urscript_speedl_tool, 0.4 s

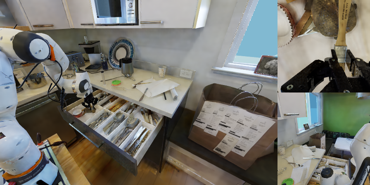R -427 633 771, -1 100 1, 81 0 59, 22. Camera 535, -1 53 85, 100 2 0

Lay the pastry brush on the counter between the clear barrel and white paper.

speedl(in_tool([-0.092, 0.152, -0.175, 0.00, 0.00, -0.21]), a=5)
rq_move(255)
